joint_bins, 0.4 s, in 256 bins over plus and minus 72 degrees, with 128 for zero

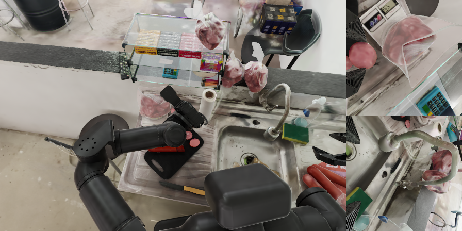R joints 23 -25 -70 -152 6 75 96, 270 -444 245, 74 30 -60, 38 -93 1, 95. L joints -88 33 -96 -118 135 -36 89, 522 62 173, 58 11 -81, 52 -81 27, 48. Camera 36 147 977, 50 -7 -86, -15 -99 0

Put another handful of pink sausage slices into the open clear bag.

128 128 128 128 128 128 128 255 118 123 127 155 143 126 121 120
